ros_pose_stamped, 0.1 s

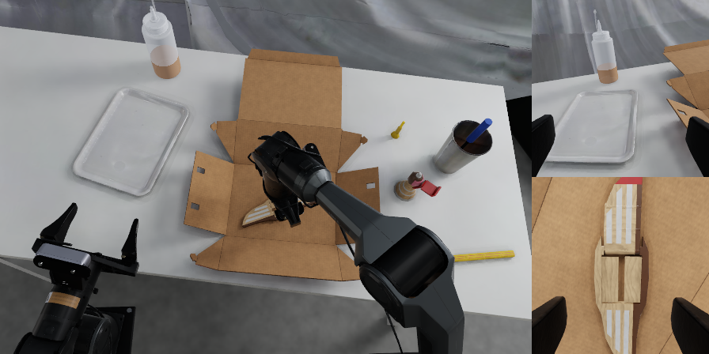R 315 -11 70, 8 -10 -99, -88 -48 -2, 75. L 180 289 182, 99 -4 -14, -6 -99 -16, 100. Camera -2 14 851, 42 2 -91, 14 -99 5
right_pose: {position: {x: 0.3153, y: -0.0115, z: 0.0700}, orientation: {x: 0.857, y: -0.510, z: 0.061, w: 0.022}}
right_gripper: {position: 0.0746}
left_pose: {position: {x: 0.1798, y: 0.2892, z: 0.1816}, orientation: {x: -0.752, y: 0.074, z: -0.654, w: 0.039}}
left_gripper: {position: 0.0996}

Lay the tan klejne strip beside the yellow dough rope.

right_pose: {position: {x: 0.3144, y: -0.0122, z: 0.0680}, orientation: {x: 0.857, y: -0.512, z: 0.059, w: 0.030}}
right_gripper: {position: 0.0739}
